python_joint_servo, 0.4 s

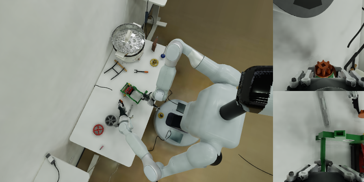R joints 32 78 -112 105 96 -26 38, 440 -19 38, 45 14 -88, 88 -26 41, 11. L joints 22 -50 34 -71 -158 19 -20, 600 75 47, 47 -67 -57, 59 -24 77, 38. Camera 390 213 1336, 9 -21 -97, -93 -37 0
right.servo_j([0.564, 1.357, -1.950, 1.836, 1.669, -0.447, 0.664])
right.gripper.move(0.011)
left.servo_j([0.389, -0.880, 0.585, -1.239, -2.756, 0.326, -0.353])
left.gripper.move(0.038)

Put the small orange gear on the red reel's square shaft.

right.gripper.move(0.000)
left.servo_j([0.458, -0.951, 0.443, -1.204, -2.711, 0.338, -0.430])
left.gripper.move(0.000)
